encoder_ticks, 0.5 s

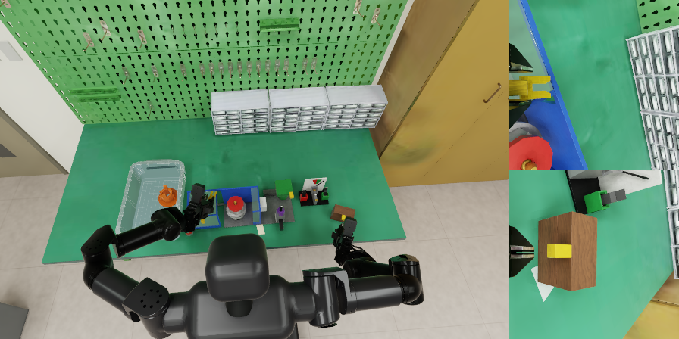R joints -16 -81 82 -105 -89 -32 -38, 367 -487 73, 74 -29 -61, -36 -93 0, 0. L joints -68 57 -99 -113 90 11 37, 518 135 191, 73 -30 -62, -38 -93 0, 27. Camera -109 -39 1425, 53 -3 -85, -8 -100 -1
1869,1129,2981,857,1036,1683,1619,0,1276,2701,919,763,3077,2174,2466,27

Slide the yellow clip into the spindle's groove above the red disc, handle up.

1869,1129,2981,857,1036,1683,1619,0,1254,2704,937,694,3125,2196,2542,0
